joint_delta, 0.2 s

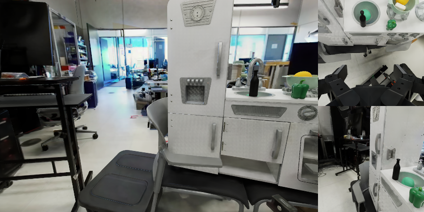R joints -197 -99 103 -112 -100 19, 501 -54 279, 25 -26 -93, -61 -79 6, 85. Camera 204 405 133, 92 -30 -25, -31 -95 -2

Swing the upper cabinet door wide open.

R557599521267425508500
